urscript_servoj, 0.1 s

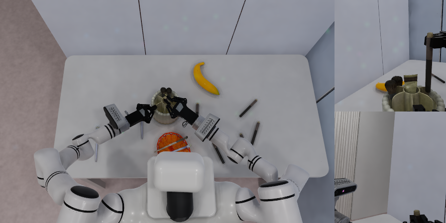R joints 14 105 -138 -75 17 -32 7, 401 16 231, 65 76 2, 75 -65 13, 10. L joints -28 -92 155 49 157 -47 -208, 411 67 126, 53 -81 -24, -84 -54 0, 0. Camera -35 30 1269, 35 -1 -94, -3 -100 0
servoj([0.2477, 1.8280, -2.4082, -1.3034, 0.2917, -0.5533, 0.1182]) # right
rq_move(214) # right
servoj([-0.4820, -1.6060, 2.7034, 0.8558, 2.7467, -0.8219, -3.6249]) # left
rq_move(255) # left

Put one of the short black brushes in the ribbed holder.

servoj([0.2968, 1.9119, -2.4434, -1.0116, 0.2774, -0.7570, 0.1474]) # right
rq_move(255) # right
servoj([-0.4803, -1.6051, 2.7059, 0.8648, 2.7464, -0.8044, -3.6227]) # left
